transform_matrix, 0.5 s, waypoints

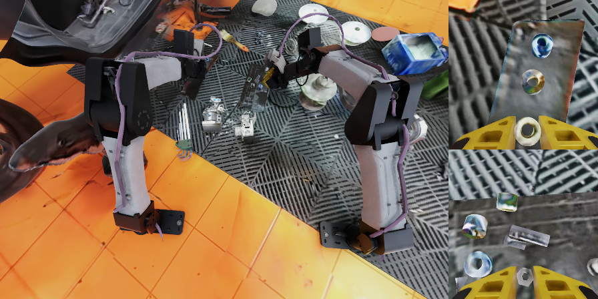R 561 -54 17, 19 73 -66, 97 -25 0, 12. L 603 228 22, 68 -9 -72, -13 -99 0, 17. Camera 75 68 565, 30 5 -95, 7 -100 -3
right matrix: 0.167 0.968 0.185 0.561 0.635 -0.249 0.731 -0.054 0.754 -0.004 -0.657 0.017; gripper: 0.012
left matrix: 0.718 -0.133 0.683 0.603 -0.096 -0.991 -0.093 0.228 0.689 0.001 -0.724 0.022; gripper: 0.017

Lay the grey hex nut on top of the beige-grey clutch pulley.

right matrix: 0.134 0.967 0.215 0.562 0.627 -0.251 0.737 -0.054 0.767 0.035 -0.640 0.048; gripper: 0.000
left matrix: 0.717 -0.134 0.684 0.602 -0.096 -0.991 -0.094 0.229 0.691 0.002 -0.723 0.021; gripper: 0.032
